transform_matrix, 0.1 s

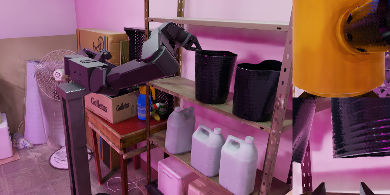R 373 -408 666, 77 -31 -55, 41 91 7, 32. L 569 287 295, 85 -29 -45, 32 95 -1, 43. Camera -502 -1208 848, 55 76 -34, 81 -59 0
right matrix: -0.477 0.415 0.775 0.373 0.286 0.907 -0.309 -0.408 -0.831 0.075 -0.551 0.666; gripper: 0.032
left matrix: -0.427 0.319 0.846 0.569 0.134 0.948 -0.289 0.287 -0.894 -0.010 -0.448 0.295; gripper: 0.043

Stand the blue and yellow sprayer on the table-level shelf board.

right gripper: 0.036
left matrix: -0.401 0.317 0.860 0.571 0.131 0.948 -0.289 0.287 -0.907 -0.003 -0.422 0.313; gripper: 0.000
